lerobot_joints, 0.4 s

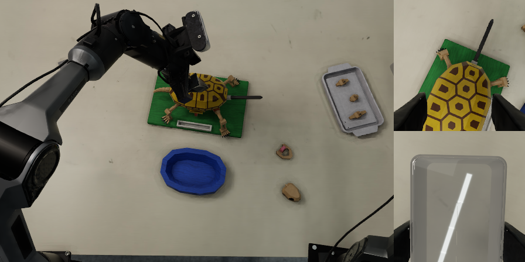R joints -35 124 -93 16 55 -59, 413 -521 73, 28 8 -96, 25 -97 -1, 76. L joints -25 115 -91 -36 55 70, 379 0 149, 8 -56 -82, -97 -22 5, 59. Camera 7 -7 865, 33 1 -94, 0 -100 -1
{"right_j1.pos": -34.6, "right_j2.pos": 124.4, "right_j3.pos": -93.5, "right_j4.pos": 16.2, "right_j5.pos": 54.7, "right_j6.pos": -58.7, "right_grip.pos": 76, "left_j1.pos": -25.1, "left_j2.pos": 115.5, "left_j3.pos": -91.5, "left_j4.pos": -36.2, "left_j5.pos": 55.2, "left_j6.pos": 69.7, "left_grip.pos": 59}

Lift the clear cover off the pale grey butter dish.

{"right_j1.pos": -34.6, "right_j2.pos": 125.2, "right_j3.pos": -92.7, "right_j4.pos": 16.2, "right_j5.pos": 53.7, "right_j6.pos": -58.6, "right_grip.pos": 66, "left_j1.pos": -25.1, "left_j2.pos": 115.5, "left_j3.pos": -91.5, "left_j4.pos": -36.2, "left_j5.pos": 55.2, "left_j6.pos": 69.7, "left_grip.pos": 60}
